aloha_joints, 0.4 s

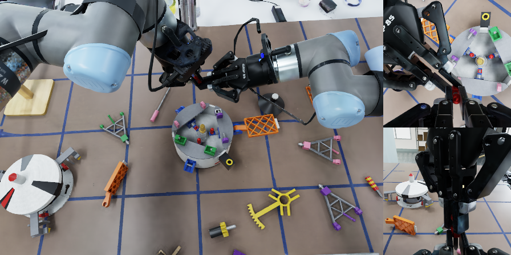R joints 85 -81 112 -120 -21 -96, 527 -29 292, 5 93 -38, 100 -3 6, 11. L joints -107 -101 -86 -74 70 121, 527 -11 313, 5 -36 -93, -65 69 -30, 12. Camera 171 -8 803, 42 2 -91, -4 -100 -4
[-1.863, -1.769, -1.495, -1.284, 1.228, 2.118, 0.14, 1.491, -1.420, 1.952, -2.087, -0.374, -1.683, 0.13]

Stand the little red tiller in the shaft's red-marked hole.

[-1.863, -1.769, -1.496, -1.285, 1.228, 2.118, 0.00, 1.492, -1.423, 1.948, -2.087, -0.379, -1.678, 0.31]
